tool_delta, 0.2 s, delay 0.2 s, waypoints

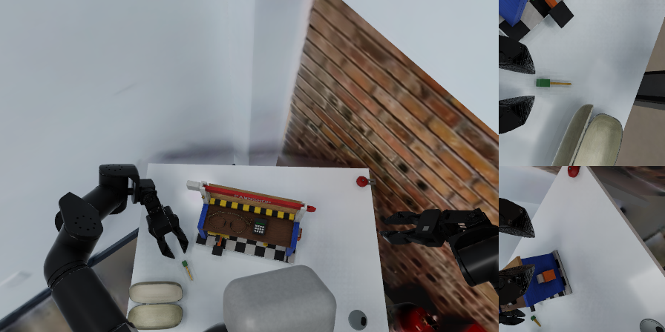R 405 1020 272, -55 81 22, -53 -13 -83, 37. L -205 1198 232, 28 78 -55, -88 -1 -47, 29. Camera 1248, 2 91 41, 100 -2 0

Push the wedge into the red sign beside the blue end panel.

R500500500499500499501 L500498504500500500499
